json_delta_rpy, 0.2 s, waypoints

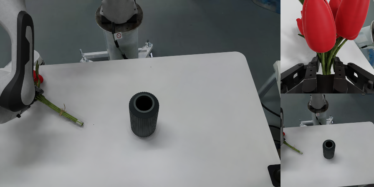R 469 -315 54, -63 20 -75, -51 62 59, 27. Camera 921 53 873, -47 3 -88, 6 100 0

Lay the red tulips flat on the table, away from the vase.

{"arm": {"position": {"x": 1.8, "y": -3.4, "z": -2.5}, "rotation": {"roll": 0.3, "pitch": -0.9, "yaw": 1.1}, "grip": 0.00}}
